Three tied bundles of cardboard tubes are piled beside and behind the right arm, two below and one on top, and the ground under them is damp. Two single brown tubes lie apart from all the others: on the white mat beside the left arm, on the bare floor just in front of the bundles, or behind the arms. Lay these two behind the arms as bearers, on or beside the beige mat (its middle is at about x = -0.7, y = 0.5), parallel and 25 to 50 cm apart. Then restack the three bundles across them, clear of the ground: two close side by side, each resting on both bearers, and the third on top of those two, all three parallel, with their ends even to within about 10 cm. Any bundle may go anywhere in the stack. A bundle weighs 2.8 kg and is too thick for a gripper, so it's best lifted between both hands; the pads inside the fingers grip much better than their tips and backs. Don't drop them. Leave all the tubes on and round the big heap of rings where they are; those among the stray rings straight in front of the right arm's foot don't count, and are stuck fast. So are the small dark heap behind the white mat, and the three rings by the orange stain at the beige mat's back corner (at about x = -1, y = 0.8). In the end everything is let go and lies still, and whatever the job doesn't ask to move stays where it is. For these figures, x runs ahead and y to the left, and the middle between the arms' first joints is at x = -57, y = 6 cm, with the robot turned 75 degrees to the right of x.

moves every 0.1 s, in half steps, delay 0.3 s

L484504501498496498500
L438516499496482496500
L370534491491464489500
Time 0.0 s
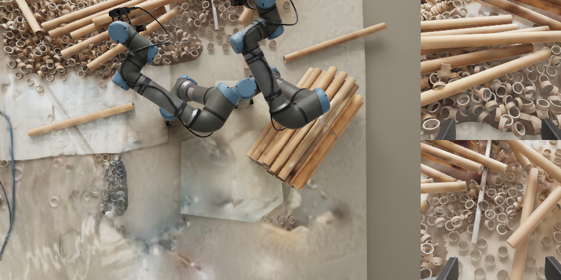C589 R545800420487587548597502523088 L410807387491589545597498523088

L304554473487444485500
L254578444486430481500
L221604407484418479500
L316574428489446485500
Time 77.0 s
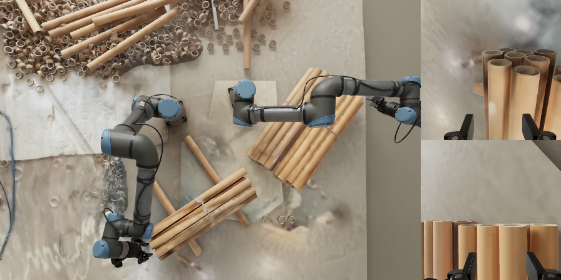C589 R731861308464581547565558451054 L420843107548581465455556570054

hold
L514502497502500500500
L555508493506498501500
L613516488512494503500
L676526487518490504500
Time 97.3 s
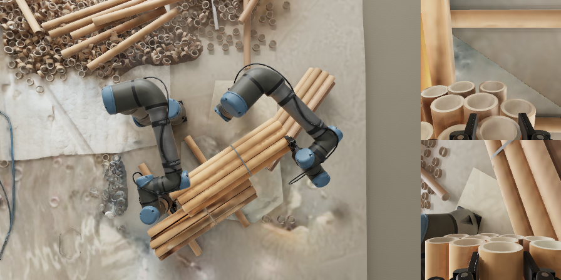C589 R604836253482580557544558432046 L451836180514599505445503583046

R466506495 L470508493
R466506493 L471508491
R464506493 L469508491
R464506493 L469506491
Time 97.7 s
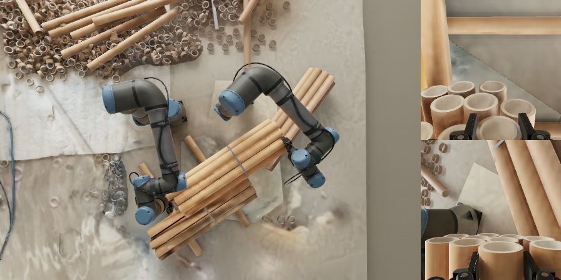C589 R599837252482580557544558432046 L446837179513599505445503584046

R466506495 L470508493
R476504496 L480504494
R476504494 L480506494
R472506494 L477508492
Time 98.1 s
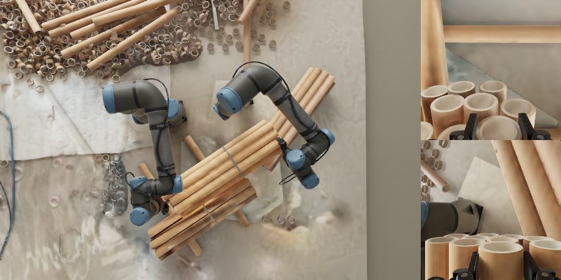C589 R593839251482580557544558432046 L440838178513599505445503584046

R464508493 L469510491
R464508493 L471510491
R466508493 L471510491
R466510493 L471510491
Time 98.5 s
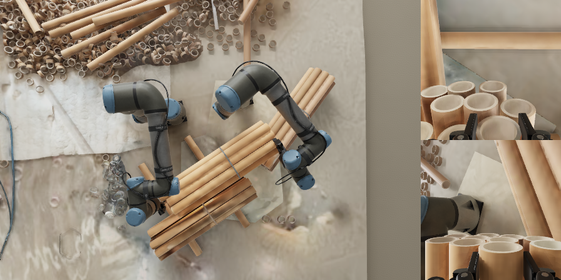C589 R589840250482580557544558432046 L436840178514599505445503584046

R466510493 L471510489
R466508493 L471510491
R476504494 L481508492
R474506494 L481508492
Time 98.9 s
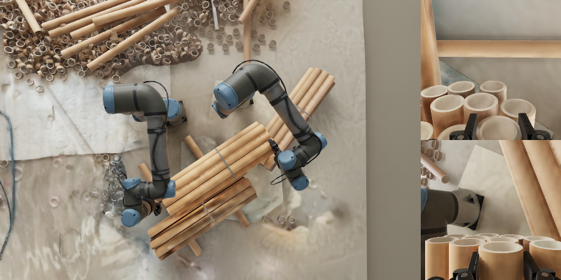C589 R583842249482580557544558432046 L430841176513599505445503583046

R472508494 L479510490
R467512491 L471512489
R467510491 L471512491
R467510491 L471512491
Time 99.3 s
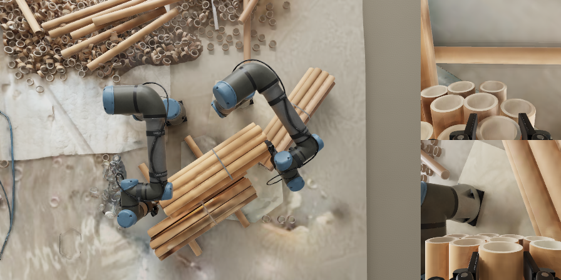C589 R579843247482580557544558432046 L426843175513599505445503583046

R466510493 L471512491
R466512493 L473512490
R467512491 L471512489
R476508494 L481508492
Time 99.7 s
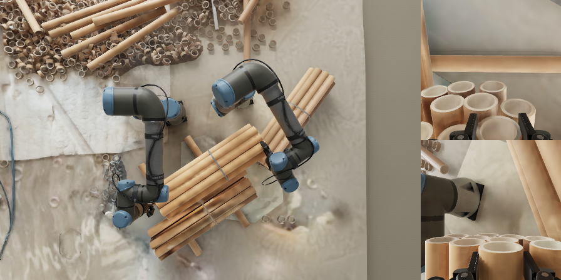C589 R573845246482580557544558431046 L420845174514599505445503584046

R477508492 L481508492
R474510494 L479510490
R467512489 L471512487
R467512491 L471512489
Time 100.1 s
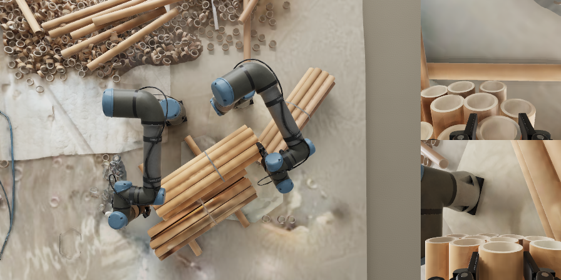C589 R569847245482581556544558431046 L415847173513599505445503583046

R467512489 L471512489
R467512491 L471512489
R467512489 L473512488
R467512491 L473512488
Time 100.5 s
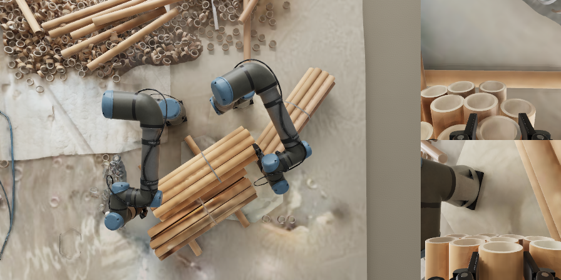C589 R564848243482581556544558431046 L410849171513599505445503584046

R476508494 L481510490
R474508494 L481508490
R475510492 L479510490
R467512487 L471512487
